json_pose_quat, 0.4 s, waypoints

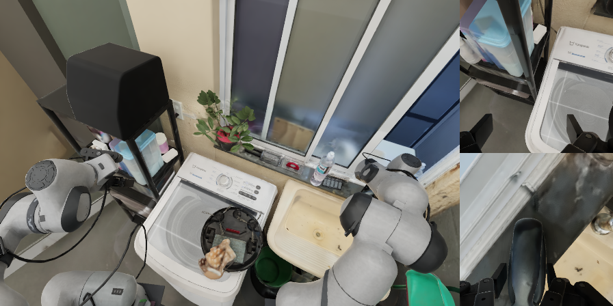R 558 -738 346, 14 -12 -98, -94 -33 -9, 53. L 350 377 587, 50 0 -87, -4 -100 -2, 88. Camera -51 -57 1315, 63 4 -78, 10 -99 3
{"right": {"position": [0.558, -0.738, 0.346], "rotation": [0.011, 0.811, -0.578, 0.093], "gripper": 0.053}, "left": {"position": [0.350, 0.377, 0.587], "rotation": [0.004, -0.966, 0.021, -0.257], "gripper": 0.088}}

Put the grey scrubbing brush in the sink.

{"right": {"position": [0.563, -0.742, 0.344], "rotation": [0.012, 0.801, -0.590, 0.098], "gripper": 0.000}}
